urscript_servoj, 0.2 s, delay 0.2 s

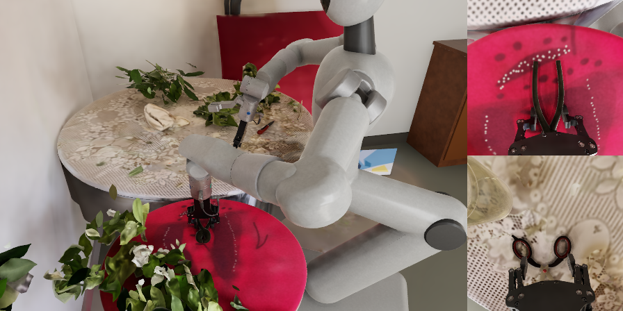R joints 70 35 -91 -110 144 13 -80, 376 -69 46, 25 1 -97, 4 -100 0, 66. L joints -39 74 59 -106 -13 45 -58, 341 319 14, 7 -16 -98, -93 -38 0, 42. Camera -2 1017 732, 29 -80 -53, -94 -34 0
servoj([1.2292, 0.6185, -1.5878, -1.9263, 2.5162, 0.2334, -1.3878]) # right
rq_move(17) # right
servoj([-0.6866, 1.2852, 1.0342, -1.8520, -0.2323, 0.7805, -1.0098]) # left
rq_move(104) # left

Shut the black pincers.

servoj([1.2319, 0.5694, -1.6470, -1.8602, 2.4808, 0.2041, -1.3329]) # right
rq_move(22) # right
servoj([-0.7262, 1.1750, 1.0427, -1.8472, -0.1784, 0.8970, -1.0281]) # left
rq_move(48) # left
